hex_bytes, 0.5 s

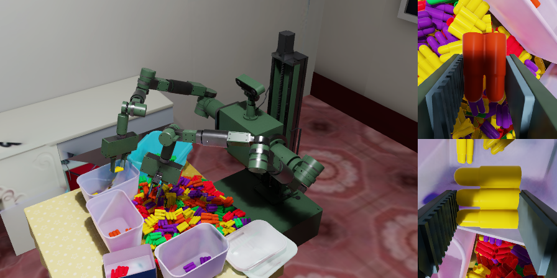R -391 1119 1418, -19 97 -15, 67 24 70, 42. L -217 1122 1265, -31 94 -13, -93 -26 26, 28. Base. Camera 1306, 0 56 83, 100 0 0

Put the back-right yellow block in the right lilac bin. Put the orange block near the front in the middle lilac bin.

8967CD8987EA78895BAAB8FA8FF83F7B97FE971D8A800800800
